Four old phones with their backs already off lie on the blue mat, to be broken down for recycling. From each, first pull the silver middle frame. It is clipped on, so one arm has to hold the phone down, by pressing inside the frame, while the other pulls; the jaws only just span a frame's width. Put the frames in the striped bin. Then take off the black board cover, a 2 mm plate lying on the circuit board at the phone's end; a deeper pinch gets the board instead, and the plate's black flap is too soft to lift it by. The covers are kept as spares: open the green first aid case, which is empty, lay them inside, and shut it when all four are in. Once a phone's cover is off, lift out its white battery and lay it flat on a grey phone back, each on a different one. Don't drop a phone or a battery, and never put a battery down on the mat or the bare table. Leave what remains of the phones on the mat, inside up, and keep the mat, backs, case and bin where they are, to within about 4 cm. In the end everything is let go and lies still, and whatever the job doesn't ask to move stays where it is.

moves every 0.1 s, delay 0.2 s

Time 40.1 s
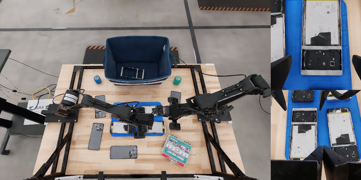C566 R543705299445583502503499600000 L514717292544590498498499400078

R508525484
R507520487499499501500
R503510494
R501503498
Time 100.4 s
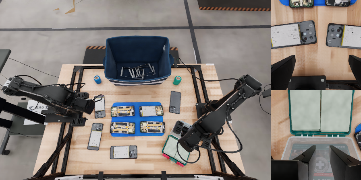C566 R571695275493599486412501548000 L433691305516599500500500400069

R523486543
R518502533
R513513524
R506524511
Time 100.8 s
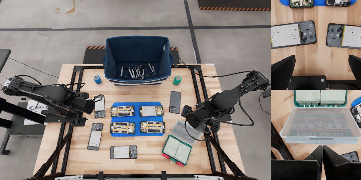C566 R580688291493599485412501548000 L433691305516599500500500400069

R501529502
R499527498
R498521498
R499511499
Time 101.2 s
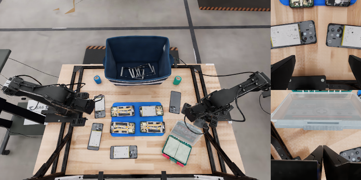C566 R581699294493599484412501548000 L433691305516599500500500400069

R500504500
hold
hold
R495497491
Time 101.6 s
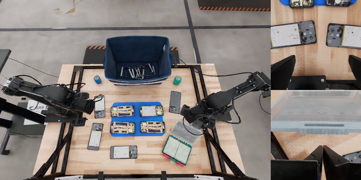C566 R581701293493598484412501548000 L433691305516599500500500400069

R491494482
R486491474
R483489470
R486490475
R490492482
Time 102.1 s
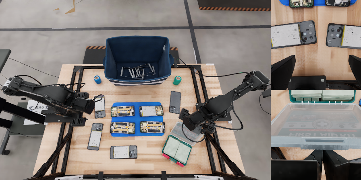C566 R576699284493599485412501548000 L433691305516599500500500400069

R491493483
R489493480
R489495481
R490496483
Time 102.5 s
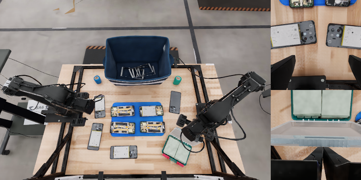C566 R572696277492599485412501548000 L433691305516599500500500400069

R491498483
R491499483
R489501481
R488503479
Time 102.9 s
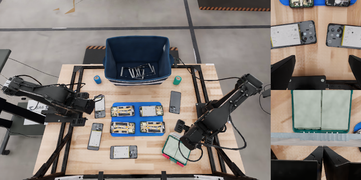C566 R568695270493599485412500548000 L433691305516599500500500400069

R490504481
R491505484
R490508484
R490510481
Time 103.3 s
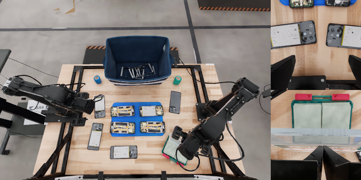C566 R564697263493599485412501548000 L433691305516599500500500400069

R491512482
R492512485
R492513487
R492513487
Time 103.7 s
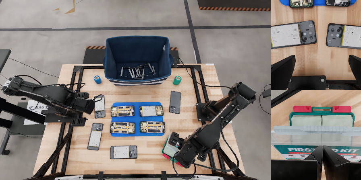C566 R561702256493599486412501548000 L433691305516599500500500400069

R493516488
R493517488
R495517490
R495516493
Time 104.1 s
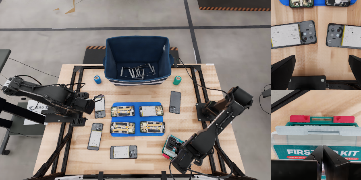C566 R558708251493599486412500548000 L433691305516599500500500400069

R496517494
R497517494
R498516496
R498515498
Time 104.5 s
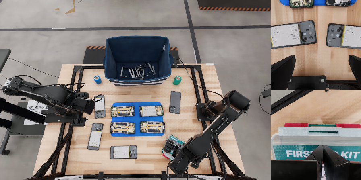C566 R557715248493599486412500548000 L433691305516599500500500400069

R498512498
R499510499
R499505499
R500503500
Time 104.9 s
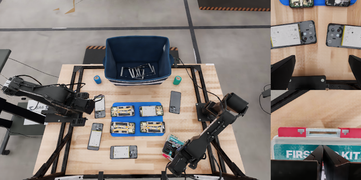C566 R556719248492599485412500548000 L433691305516599500500500400069

R501503500
R501503501
R500503501
R500503501
R501502500
R501502500
R500503501
R500493501
R500483501
R497476508500503500540
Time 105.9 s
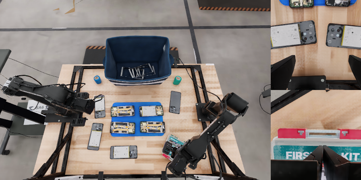C566 R556719248492599485412500548000 L433691305516599500500500400069

R493473515500506500540
R485482531500513500540
R480490544500518500540
R476495554500522500527
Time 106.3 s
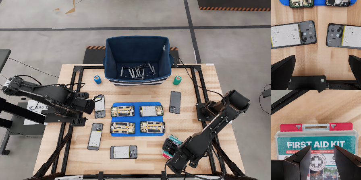C566 R553709253492599486416501555042 L433691305516599500500500400069

R475496558500523500514
R474499559500524500500
R474502558500524500500
R474505558500524500500
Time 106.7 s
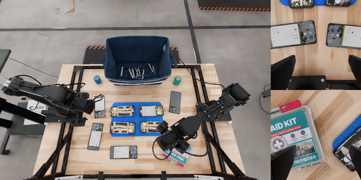C566 R543708276487599490438500579070 L433691305516599500500500400069

R474507558500524500500
R475510556500523500500
R476512556500523500500
R479511548499520500500
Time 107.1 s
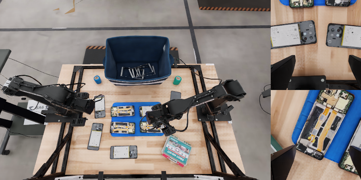C566 R533711299485599495468500595070 L433691305516599500500500400069

R481510542499518500500
R486508529500513500500
R490505521500509500500
R495502509500504500500
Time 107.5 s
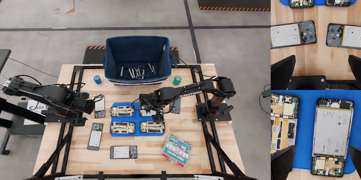C566 R526715316484599498492500600070 L433691305516599500500500400069

R498501503
hold
hold
hold
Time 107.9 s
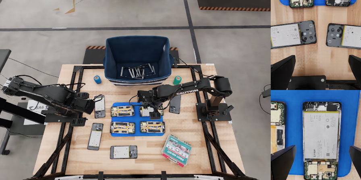C566 R525716318484599499495500600070 L433691305516599500500500400069

hold
R498508500
R496517500
R495524500
R494526500
R495521499
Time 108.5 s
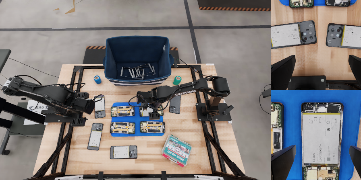C566 R524721318484599499496500600070 L433691305516599500500500400069

R498516500
R499510500
R498507500
R499504500
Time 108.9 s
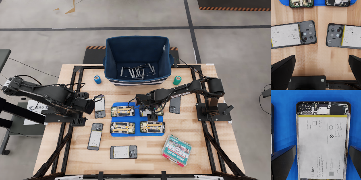C566 R523728318484599499496500600070 L433691305516599500500500400069

hold
R500500500500500501486
R500500500500500501486
R501500500500500500491
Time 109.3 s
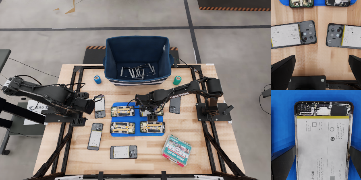C566 R522729318484599499496500600065 L433691305516599500500500400069

R501500500500500500493
R500500501500500500492
R500500500500500500492
hold
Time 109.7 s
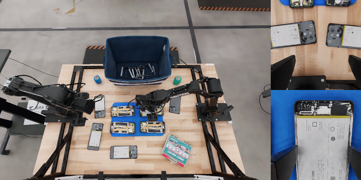C566 R523729318484599499496500600063 L433691305516599500500500400069

hold
R500490500
R500481500
R506476503500507501490
R513478505500514500490
R521484508500524500490
R528491510499530500490
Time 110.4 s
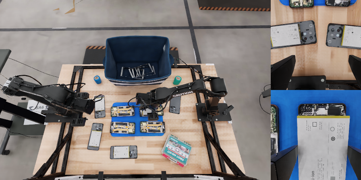C566 R525721319483599501504500600063 L433691305516599500500500400069

R531495512499534500490
R533495513499535500490
R533495513499535501490
R534497512499535500490
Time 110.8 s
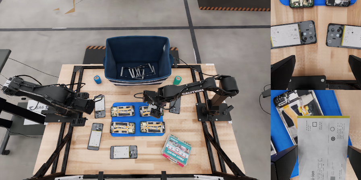C566 R536717323486599508547500588063 L433691305516599500500500400069

R533498512499535500490
R533499512499535500490
R533502512500536500490
R533502512500536500490
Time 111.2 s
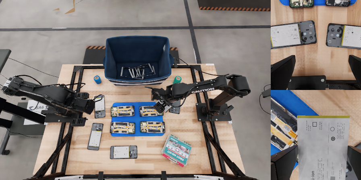C566 R550716328491599514583500555063 L433691305516599500500500400069

R533503512499535500490
R533504512499534500490
R529504509499529500490
R524503508499525501490
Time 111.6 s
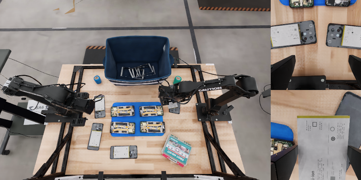C566 R563717332499599517600499509063 L433691305516599500500500400069

R518502506500518500490
R513502504500513500490
R506501502500507500490
R502500501
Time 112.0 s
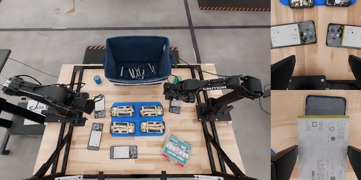C566 R570718334504598517598499482063 L433691305516599500500500400069

hold
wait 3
R500507504
R500515508
R500522510
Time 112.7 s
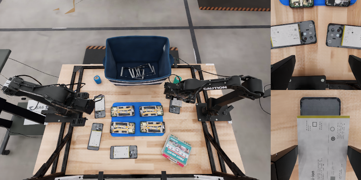C566 R571718335504598517598500479063 L433691305516599500500500400069

R499524510
R500520506
R500515502
R500511500
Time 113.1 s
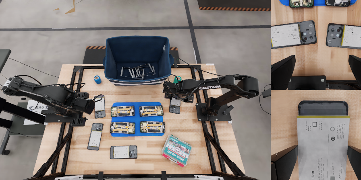C566 R571727339504598517598500479063 L433691305516599500500500400069

R500508500
R501504500
R501502499
R501501500500501500514
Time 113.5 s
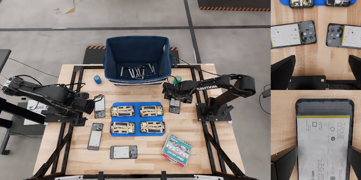C566 R571730339504599517598500479063 L433691305516599500500500400069

R500500500500501500507
hold
hold
hold
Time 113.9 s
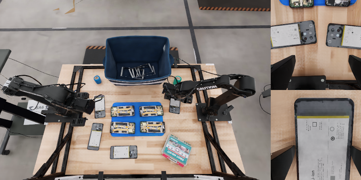C566 R571730339504599517598500479071 L433691305516599500500500400069

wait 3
R500491500
R500482500
R500471496500493500500
R501465492500486500500
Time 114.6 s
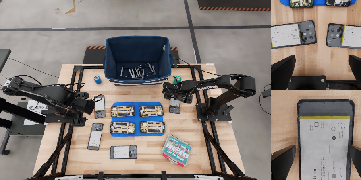C566 R571727339504599517598500479070 L433691305516599500500500400069

R501467488500476500500
R502471484500470500500
R503474481500466499500
R503474481500465499500
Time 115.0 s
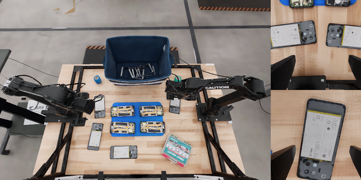C566 R571714334499599517600499508070 L433691305516599500500500400069

R503476481500465500500
R503476480500466500500
R503478479500466500500
R503479478501465500500
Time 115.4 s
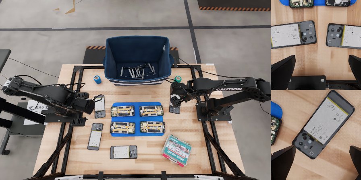C566 R572704327492599513584500554070 L433691305516599500500500400069

R504483476501465499500
R504484474500466499500
R504486474500467500500
R504488473500467500500
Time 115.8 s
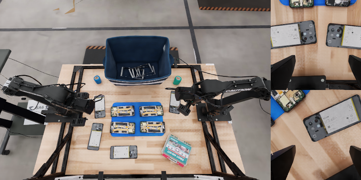C566 R573697317488599508550499587070 L433691305516599500500500400069

R504491476500471500500
R504493479500476500500
R503495485500483500500
R502497490500488500500
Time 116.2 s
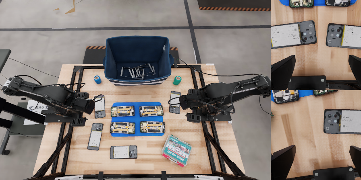C566 R575693308486599502511500599070 L433691305516599500500500400069

R500498495500494500500
hold
hold
hold
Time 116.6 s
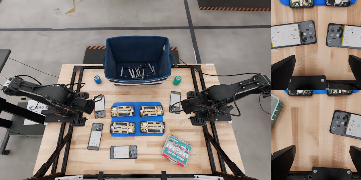C566 R575692305486599500500500600070 L433691305516599500500500400069

hold
hold
hold
hold
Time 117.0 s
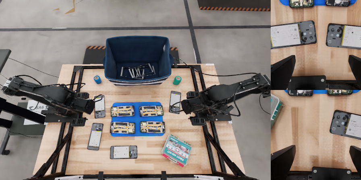C566 R575692305486599500500500600070 L433691305516599500500500400069

hold
hold
hold
hold
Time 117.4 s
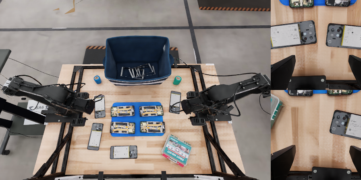C566 R575692305486599500500500600070 L433691305516599500500500400069

hold
hold
hold
hold
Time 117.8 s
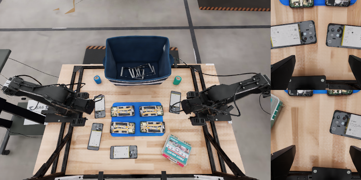C566 R575692305486599500500500600070 L433691305516599500500500400069

done
